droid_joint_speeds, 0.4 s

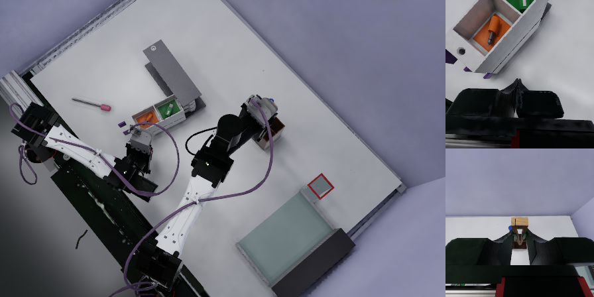R joints 20 100 93 -5 20 5, 523 -166 320, 98 1 -19, 1 -100 -2, 25. L joints -70 111 76 -62 -53 -102, 218 33 61, 73 34 -60, 45 -89 4, 0. Camera 199 -348 1356, 15 18 -97, 75 -66 0

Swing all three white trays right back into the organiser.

[0.00, 0.00, 0.00, 0.00, -0.01, -0.01, 0.83, 0.01, 0.01, -0.03, 0.05, 0.02, 0.02, 1.00]
